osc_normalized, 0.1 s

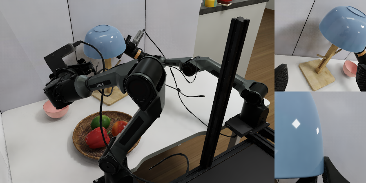R 608 26 276, 51 67 54, 64 -71 28, 5. L 310 312 328, 89 -41 -21, -30 -86 42, 78. Camera -439 485 733, 72 -41 -56, -50 -87 0

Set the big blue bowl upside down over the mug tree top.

[0.000, -0.004, 0.004, 0.005, 0.005, 0.001, 0.31, 0.000, 0.000, 0.000, 0.000, 0.000, 0.000, -0.56]
